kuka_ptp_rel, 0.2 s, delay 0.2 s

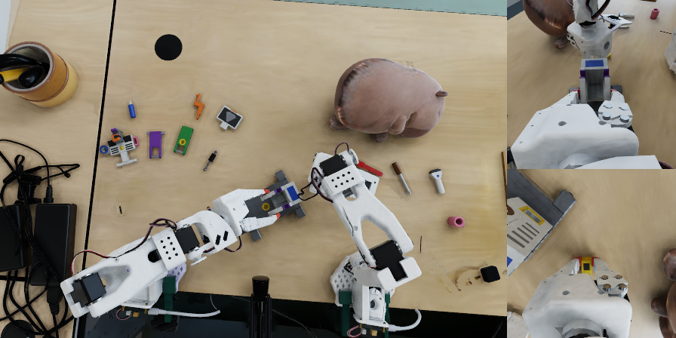R joints -34 4 16 70 -42, 177 -105 13, -1 -7 -100, 97 -26 1, 13. L joints 56 -43 62 13 -91, 116 -6 78, 43 -71 -56, -87 -49 -5, 35. Camera 101 17 669, 12 1 -99, 7 -100 0

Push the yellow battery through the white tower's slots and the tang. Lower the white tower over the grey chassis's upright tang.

R: GRIP(6.2)
L: PTP_REL {A1 0.15, A2 1.24, A3 1.15, A4 -2.48, A5 0.08}
L: GRIP(24.0)
